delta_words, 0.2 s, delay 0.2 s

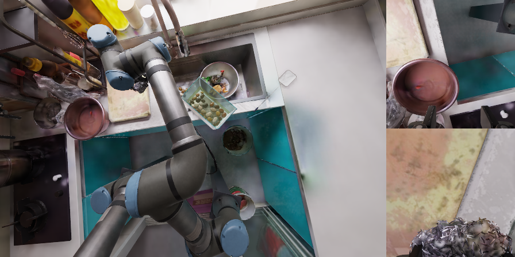R -359 615 292, -13 99 -6, 88 14 45, 70. L -541 273 29, -25 96 -7, -5 -8 -100, 52. Camera 945, -9 99 8, 100 9 0

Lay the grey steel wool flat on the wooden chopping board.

R left 90 down 63 near 42 tipnear 3 cw 1 close 41 L tipaway 0 open 1
